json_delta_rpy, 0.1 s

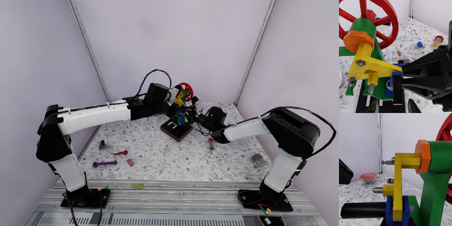R 370 -61 245, 67 74 8, 74 -67 2, 18. L 332 -18 289, 68 -58 -46, -68 -73 -8, 32. Camera -176 4 666, 77 2 -64, 1 -100 -2

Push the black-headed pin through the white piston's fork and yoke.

{"right": {"position": {"x": 0.6, "y": -0.5, "z": -0.2}, "rotation": {"roll": -0.3, "pitch": -0.3, "yaw": 0.4}, "grip": 0.15}, "left": {"position": {"x": -0.5, "y": 0.8, "z": 1.3}}}
